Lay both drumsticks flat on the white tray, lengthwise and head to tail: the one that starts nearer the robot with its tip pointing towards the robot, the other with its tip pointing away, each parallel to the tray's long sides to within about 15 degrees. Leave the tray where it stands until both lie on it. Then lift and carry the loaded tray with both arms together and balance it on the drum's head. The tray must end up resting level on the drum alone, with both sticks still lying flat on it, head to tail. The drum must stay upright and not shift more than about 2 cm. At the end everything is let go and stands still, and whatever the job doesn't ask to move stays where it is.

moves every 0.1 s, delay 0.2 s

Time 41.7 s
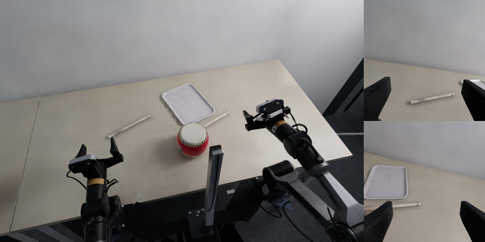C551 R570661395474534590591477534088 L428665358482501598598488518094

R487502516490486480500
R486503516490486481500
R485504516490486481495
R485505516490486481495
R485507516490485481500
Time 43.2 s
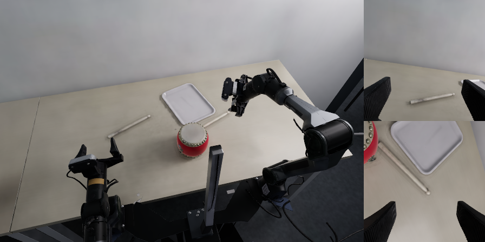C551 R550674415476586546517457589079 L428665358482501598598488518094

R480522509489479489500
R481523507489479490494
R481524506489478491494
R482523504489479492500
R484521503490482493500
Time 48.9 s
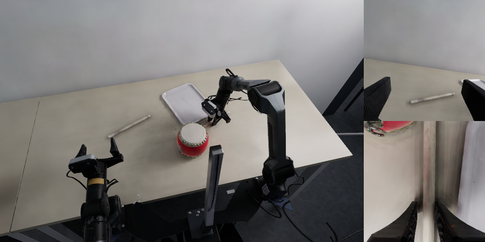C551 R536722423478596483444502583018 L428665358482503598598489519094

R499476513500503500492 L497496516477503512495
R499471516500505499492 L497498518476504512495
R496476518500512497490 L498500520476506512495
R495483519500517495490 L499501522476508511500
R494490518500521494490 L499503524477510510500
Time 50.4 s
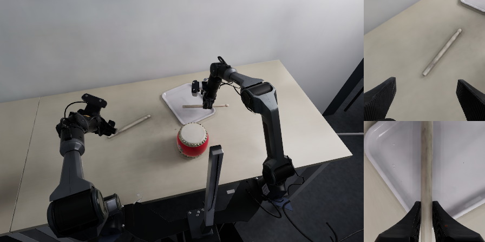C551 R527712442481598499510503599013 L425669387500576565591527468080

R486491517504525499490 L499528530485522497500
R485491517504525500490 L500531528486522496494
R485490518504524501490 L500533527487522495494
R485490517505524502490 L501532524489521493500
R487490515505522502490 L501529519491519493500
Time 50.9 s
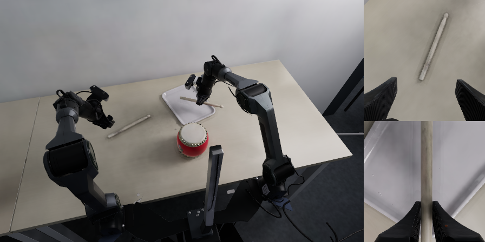C551 R523711448484598507544501590013 L423680400517588544578516439076

R489491512504517501490 L502521512494513494500
R489490513504516502490 L503517509496511494500
R489490513505516502490 L503515508497509495500
R490490511504515502490 L503514507497509495500
R489490511504514502490 L504511505497507496500
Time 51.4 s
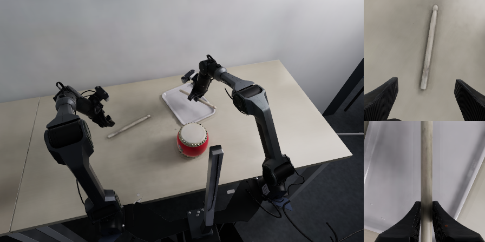C551 R519709453485598514567500574013 L422690407530590531564505423075

R489490510504513502490 L504508503498505496500
R491491509504513502490 L504507502498504496500
R492491508504511502490 L504506502498504496500
R492491508504511502490 L504504501498503497500
R491490509504511502490 L504502500499502497500
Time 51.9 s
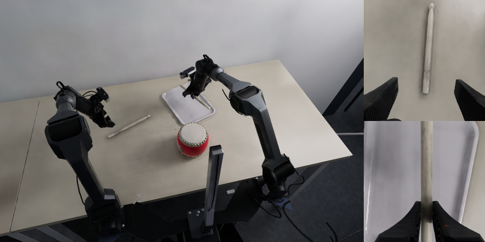C551 R516708455485597519580500560013 L421694409535590526558501419075

R492491508504508502490 L504502500499501497500
R495492506504504501490 L504502500
R497493504503501500490 L504502499
R497493504503500500490 L503501499
R497493504503500500490 L502500500
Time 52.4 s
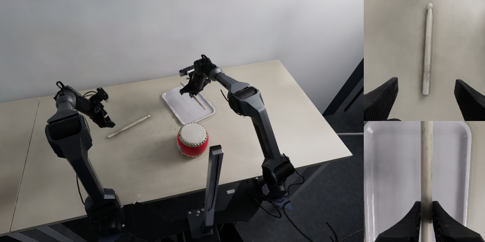C551 R514707457485596522586502551013 L422695409536590525557500418075

R497493504503500500490
R497494503
R498496502
R499498501
hold
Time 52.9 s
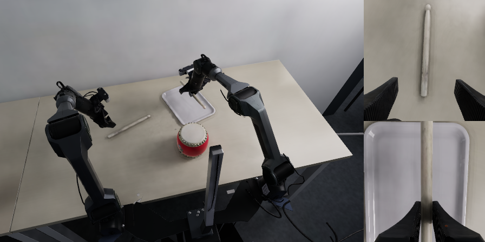C551 R513706458485596524586501551013 L422695409538589524557498418075

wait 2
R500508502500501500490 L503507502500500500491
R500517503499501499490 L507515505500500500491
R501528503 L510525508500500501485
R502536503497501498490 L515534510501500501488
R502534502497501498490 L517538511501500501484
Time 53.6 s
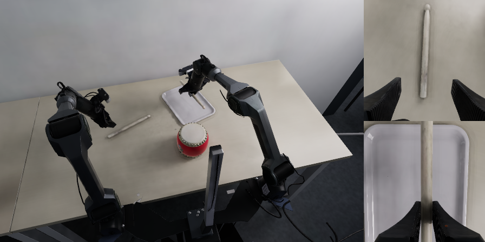C551 R513708459486596525586500550013 L423697409539589524557497418063

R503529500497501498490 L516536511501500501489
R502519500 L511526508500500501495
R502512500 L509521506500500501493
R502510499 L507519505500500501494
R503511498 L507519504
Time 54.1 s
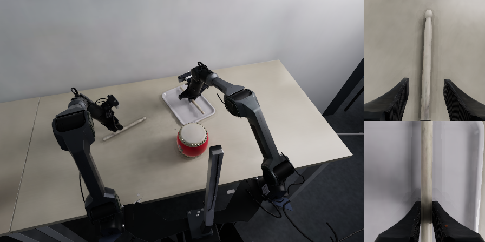C551 R513718459487597523587500550013 L429710413538589524556498417043

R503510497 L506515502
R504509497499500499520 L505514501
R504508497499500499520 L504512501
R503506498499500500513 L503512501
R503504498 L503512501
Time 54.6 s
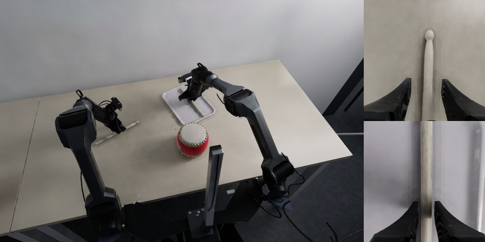C551 R513720459487596523587500550025 L431715415538589524556498417039

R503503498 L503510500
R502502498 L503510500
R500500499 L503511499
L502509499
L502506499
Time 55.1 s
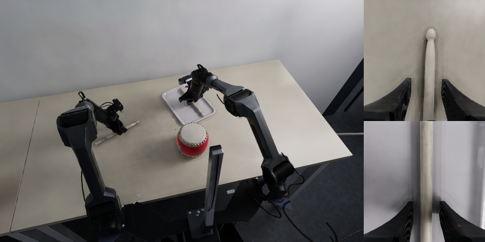C551 R513721459488597522587500550032 L431718416538589524556498417039

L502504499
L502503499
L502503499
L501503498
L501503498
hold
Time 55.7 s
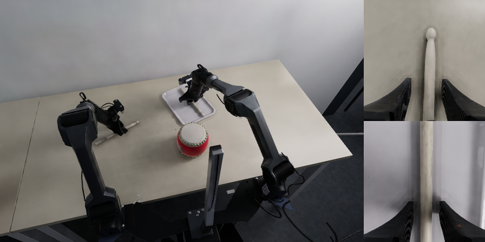C551 R513721459488597522587500550032 L432720416538589524556498417039

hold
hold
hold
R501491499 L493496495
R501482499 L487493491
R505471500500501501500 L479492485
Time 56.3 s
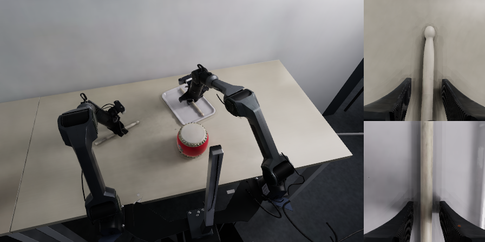C551 R513721459487597522587500550032 L432721415538590524556498417039

R508464501500501502500 L473492480
R513459504500501504506 L475496480
R516458506501501506506 L479501482
R519460506502501507507 L486503486
R519461506502501508500 L491503489
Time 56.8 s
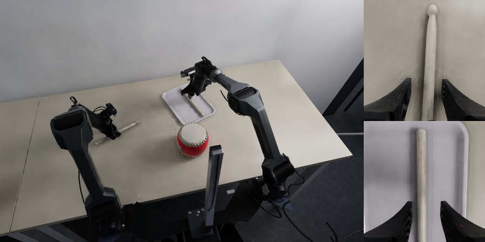C551 R516709460484596524587502549036 L423720410537589525558499418039

R520463503502501508506 L495501493
R520465501501500507500 L497499496
R520466499502500507505 L499499496
R518468498502500506500 L499499497
R513478498501500504500 L500499497
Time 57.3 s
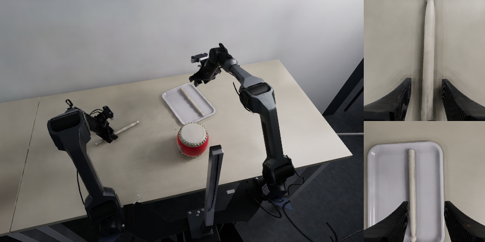C551 R524692463474592529587510547046 L421721407537589525556500417039

R510482498501499504500 L500499498
R509486497500499503500
R509486496500499503500
R507490497
R506492496500500502506
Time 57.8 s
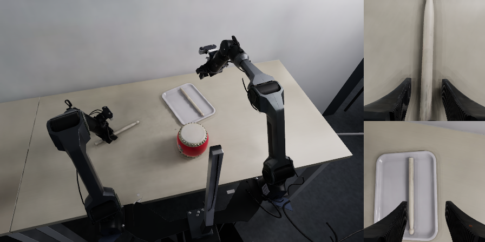C551 R529681464467589533587514548048 L421721407538589524556499417039

R505493496499500501506
R504493497500499501500
R504493498
R503494498500499501500
R504494498
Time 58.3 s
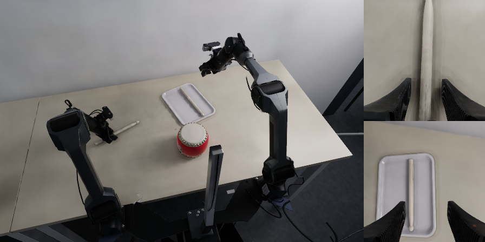C551 R532677464465587534586516548054 L421721407538589524556498417039

R504494497500500502500
R503495497
R501497498
hold
hold
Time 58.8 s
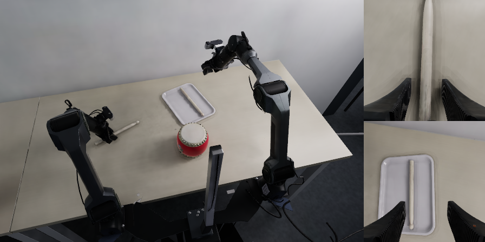C551 R533674463463586535586517548054 L421721407538589524556498417039

hold
L500499500501500500467
L500500500501500500467
L500500500500500500482
L500501500500500500493
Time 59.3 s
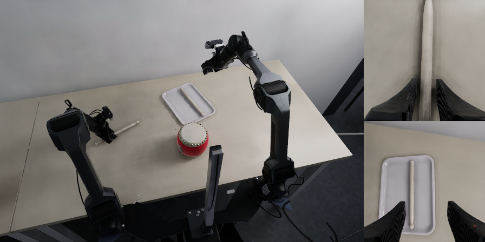C551 R533674463463586535586517548054 L421721407538589524556499417019

L500500500500499500493
L500500500500500500493
L500492500
L500483501
L503474505498498500490
L506470511496496500490
L512474521493492501490
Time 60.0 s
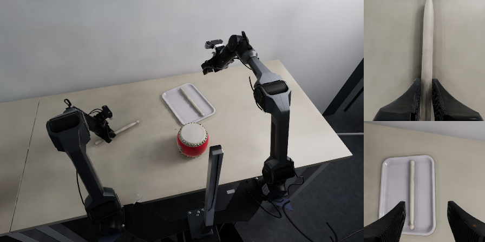C551 R533674463463586535586517548054 L421718406538589524556499417013

L520481528491489501490
L525486531490486502490
L527491531489484502490
L528493530489483503490
L529493529490482504490
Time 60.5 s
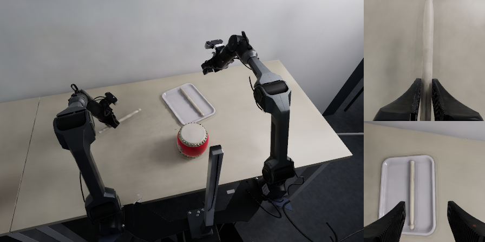C551 R533674463463586535586517548054 L427708416533592521566493426013

L530492528492481504490
L531491528494481505490
L532490527496480505490
L532490526497480504490
L533491524498479504490
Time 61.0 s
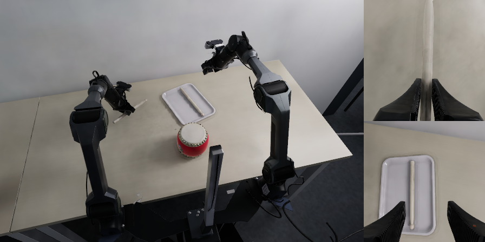C551 R533674463463586535586517548054 L439704429523596517583490445013

L534491523499479504490
L536496522501478503490
L537500521502478503490
L538504520503478502490
L538505521504478501490
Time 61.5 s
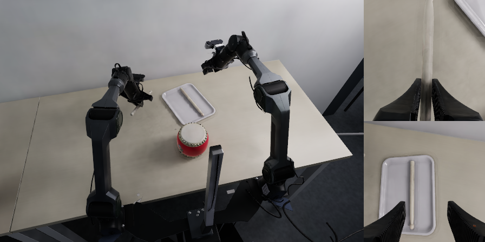C551 R533674463463586535586517548054 L453701438512597519596494471013

L539505519505479501490
L540504518506479500490
L542503516507479499490
L542502514508479498490
L542502512508480497490
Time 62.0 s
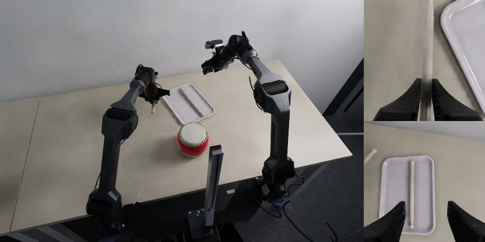C551 R533674463463586535586517548054 L469704445503597526600497500013

L543502511509480497490
L543501509510481496490
L541500507510482495490
L529499506508487496490
L526498506508489496490
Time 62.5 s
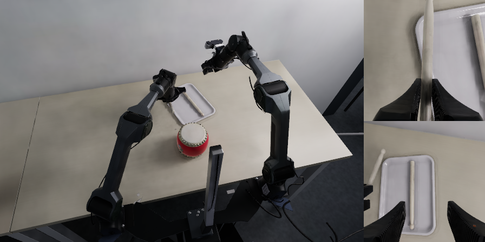C551 R533674463463586535586517548054 L487705448497594535596493527013

L524498506508491496490
L522498506508491496490
L518497506506494497490
L517497506506495497490
L514497505506496497490
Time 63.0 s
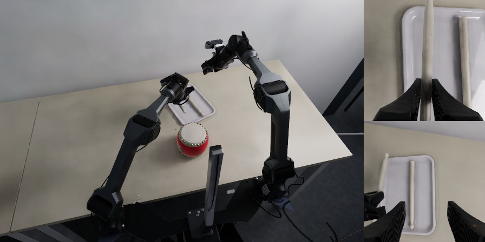C551 R533674463463586535586517548054 L496706448495591541590486541013

L512497503505495498490
L513498503505496498490
L511498504504497498490
L511498503504498498490
L511498503505498498490
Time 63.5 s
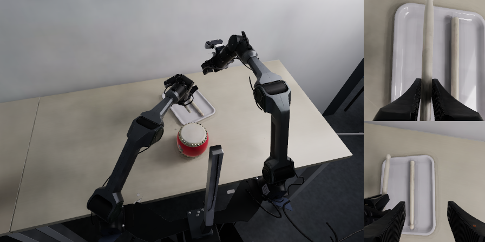C551 R533674463463586535586517548054 L500706448495590544587482546013

L510498503504498499490
L509498503504499499490
L507497504503500499490
L504497504
L503497504
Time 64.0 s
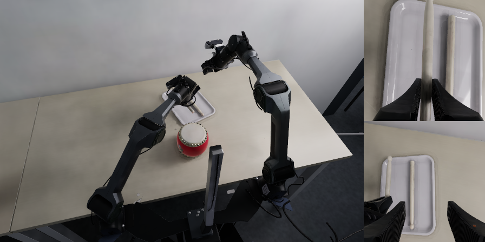C551 R533674463463586535586518548054 L503706448495589546585480548013

L503498503
L503498503
L502498502
L502499501
L502499501
